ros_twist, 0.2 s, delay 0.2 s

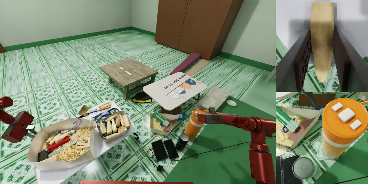R 593 -404 151, 71 1 -71, 2 -100 1, 94. L 512 655 15, 7 -20 -98, -98 -18 -4, 20. Base. Camera 106 -1 737, 77 1 -64, 1 -100 1

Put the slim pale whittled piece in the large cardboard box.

right_twist: {linear: {x: 0.000, y: 0.000, z: 0.000}, angular: {x: 0.00, y: 0.00, z: 0.00}}
right_gripper: {position: 0.094}
left_twist: {linear: {x: 0.000, y: 0.000, z: 0.000}, angular: {x: 0.00, y: -0.01, z: 0.00}}
left_gripper: {position: 0.005}
cmd_vel: {linear: {x: 0.000, y: 0.000}, angular: {z: 0.00}}
